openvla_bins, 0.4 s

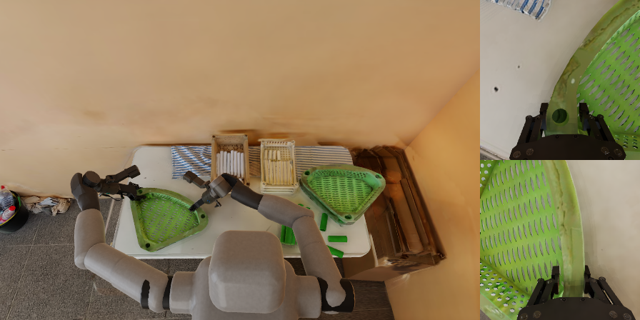R -211 211 1286, -53 41 74, 53 -52 67, 28. L -453 154 1318, 53 25 81, 44 74 -52, 40. Camera 1259, 1 -52 -86

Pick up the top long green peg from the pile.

129 128 128 129 129 127 161 129 128 128 128 127 128 203
